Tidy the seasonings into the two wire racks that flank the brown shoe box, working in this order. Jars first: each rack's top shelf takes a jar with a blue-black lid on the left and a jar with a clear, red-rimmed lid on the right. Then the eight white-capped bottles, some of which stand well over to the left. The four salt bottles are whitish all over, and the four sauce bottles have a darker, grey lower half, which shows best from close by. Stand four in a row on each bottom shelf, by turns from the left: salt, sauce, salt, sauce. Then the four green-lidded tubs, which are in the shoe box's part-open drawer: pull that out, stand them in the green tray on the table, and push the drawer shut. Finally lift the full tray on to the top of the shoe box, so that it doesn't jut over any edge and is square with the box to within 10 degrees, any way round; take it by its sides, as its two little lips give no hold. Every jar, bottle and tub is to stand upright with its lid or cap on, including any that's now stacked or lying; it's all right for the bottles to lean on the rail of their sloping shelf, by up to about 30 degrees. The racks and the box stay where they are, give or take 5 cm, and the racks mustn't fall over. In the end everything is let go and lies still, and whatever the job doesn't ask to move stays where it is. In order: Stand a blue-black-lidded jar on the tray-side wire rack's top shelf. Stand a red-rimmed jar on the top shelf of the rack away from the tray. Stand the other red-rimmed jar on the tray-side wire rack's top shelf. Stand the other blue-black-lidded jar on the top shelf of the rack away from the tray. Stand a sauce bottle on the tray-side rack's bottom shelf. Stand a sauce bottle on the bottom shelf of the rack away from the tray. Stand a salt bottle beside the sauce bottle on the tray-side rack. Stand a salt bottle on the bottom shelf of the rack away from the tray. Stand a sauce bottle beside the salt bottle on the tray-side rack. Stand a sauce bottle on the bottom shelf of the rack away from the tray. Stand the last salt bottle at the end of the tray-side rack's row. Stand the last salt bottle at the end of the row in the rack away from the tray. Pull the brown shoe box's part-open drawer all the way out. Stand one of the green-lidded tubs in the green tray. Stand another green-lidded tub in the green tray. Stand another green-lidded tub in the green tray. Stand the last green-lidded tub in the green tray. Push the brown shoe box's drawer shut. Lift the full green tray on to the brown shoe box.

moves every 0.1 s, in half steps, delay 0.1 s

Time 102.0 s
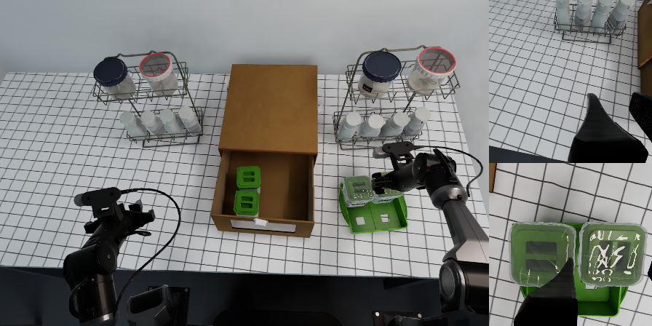C563 R583705333496597525600502508079 L418672311488571570599501517035

R412430500503506503500
R381438507505508505500
R358452512507508506500
R351462514509508506500
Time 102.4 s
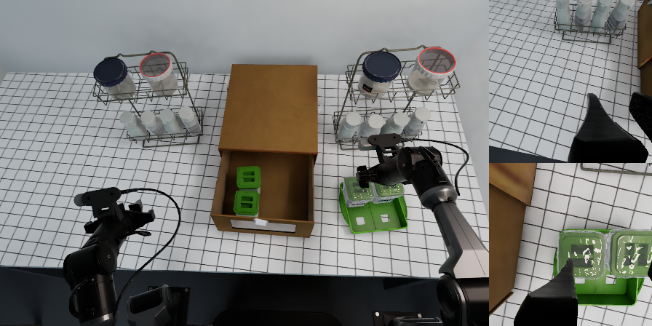C563 R565695335494596528600505506079 L418672311488571570599501517035

R346472515511506505500
R347482513511504505500
R347488511514502503500
R345490513518500502500
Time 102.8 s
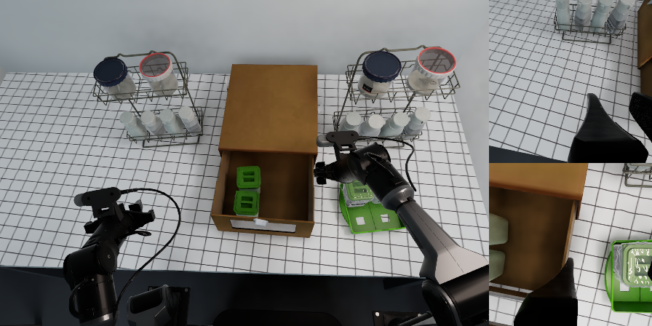C563 R538693336492594533600507505079 L418672311488571570599501517035

R343492510522500503509
R342494508524500504509
R343496502523500506505
R347496497525502508500
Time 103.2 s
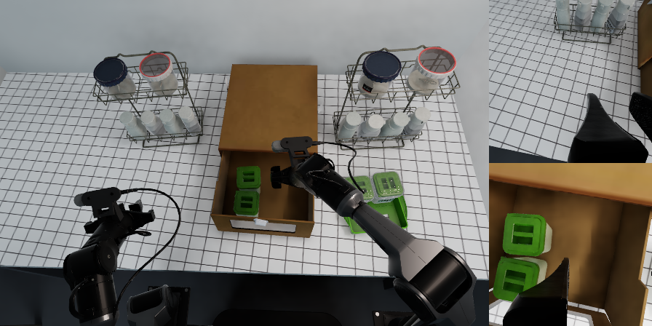C563 R511694336490590542599507507088 L418672311488571570599501517035

R366496495523502507500
R382496495523504507500
R410494497519502507500
R433492498515502506500
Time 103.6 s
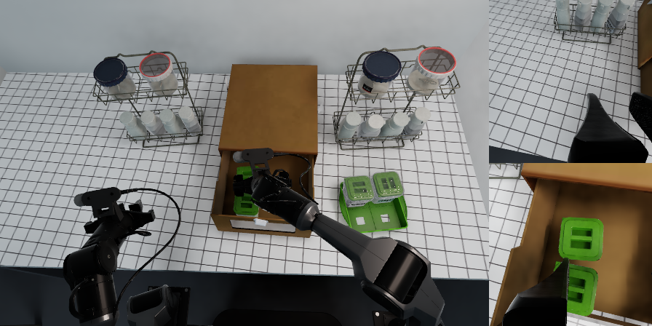C563 R490695334488585551599510507088 L418672311488571570599501517035

R463490501511502505500
R482488506508502502500
R496486507
R499486506
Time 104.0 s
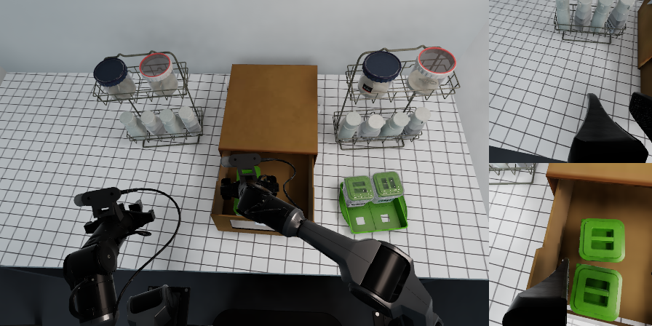C563 R486696334487583554599511507088 L418672311488571570599501517035

R499488504
R499488504
R499490504
R501494502
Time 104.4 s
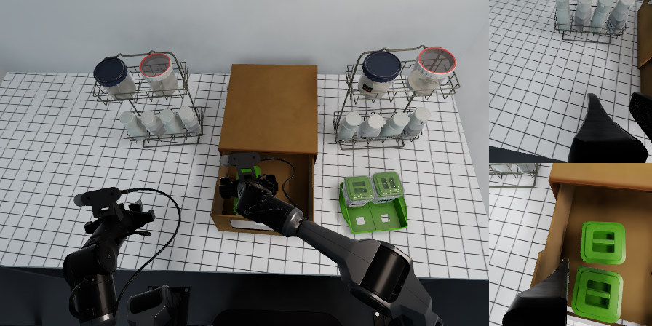C563 R485694335486582555599511507088 L418672311488571570599501517035

hold
hold
hold
hold
